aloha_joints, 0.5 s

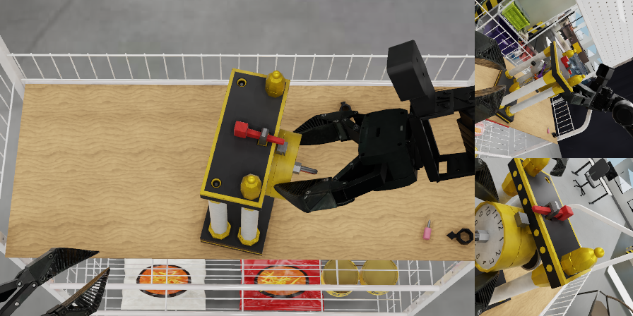R joints -68 -31 85 -58 -70 21 56, 555 -15 160, -1 90 -44, 88 -20 -43, 81. L joints -66 83 -115 -108 31 -35 6, 423 194 186, 62 -76 -20, -75 -50 -43, 20. Camera 238 30 1025, 35 0 -94, 1 -100 0
[-1.151, 1.440, -2.015, -1.882, 0.545, -0.616, 0.104, 0.22, -1.193, -0.538, 1.491, -1.012, -1.229, 0.370, 0.977, 0.86]

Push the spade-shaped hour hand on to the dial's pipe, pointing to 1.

[-1.151, 1.440, -2.015, -1.882, 0.545, -0.616, 0.104, 0.22, -1.189, -0.549, 1.491, -1.032, -1.227, 0.361, 0.963, 1.00]
